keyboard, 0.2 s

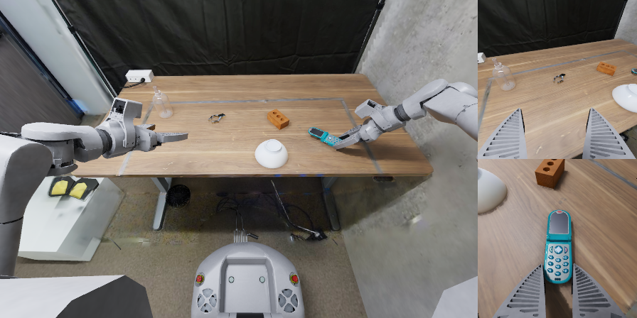R 428 636 560, -39 88 27, 58 0 81, 50. L -244 466 466, 28 62 73, 94 -1 -35, 119. Base. Head 0 53. Camera 658, -1 80 60, 100 1 0

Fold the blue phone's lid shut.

R> a1 r4 w1 x10 L> d3 f2
